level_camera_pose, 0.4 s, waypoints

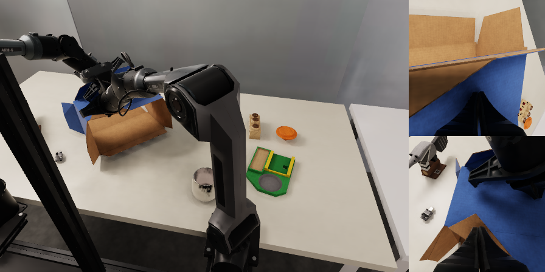R -278 448 660, -53 65 55, 72 -1 70, 0. L -270 473 791, 45 81 37, 65 -58 49, 0. Camera 630, 1 64 77, 100 -1 0
R431612415447565555572499570000 L432618448545581537565442549000

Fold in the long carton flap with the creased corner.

R437606410449567554571497571000 L432621447543583534566445551000
